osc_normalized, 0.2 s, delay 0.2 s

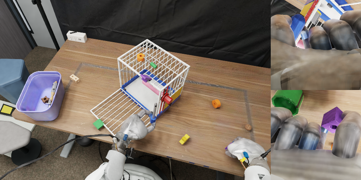R 399 -402 58, 16 20 -97, -73 68 2, 29, tips -47 -150 218, -50 -201 220, -19 -163 137, 1 -168 131, 22 -172 125. L 426 -39 132, 46 -78 -42, 86 51 -1, 22, tips -40 146 213, -42 191 217, -11 152 137, 10 155 132, 31 158 127. Camera 35 -43 880, 58 12 -80, 21 -98 0

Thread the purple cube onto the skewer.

[0.031, 0.276, 0.216, 0.011, 0.011, 0.215, 0.79, 0.000, 0.000, 0.000, 0.000, 0.000, 0.000, 0.000, 0.000, 0.000, 0.000, 0.000, 0.000, 0.000, 0.000, 0.000, 0.000, 0.000, 0.000, 0.000, 0.000, 0.000, 0.94, 0.000, 0.000, 0.000, 0.000, 0.000, 0.000, 0.000, 0.000, 0.000, 0.000, 0.000, 0.000, 0.000, 0.000, 0.000]
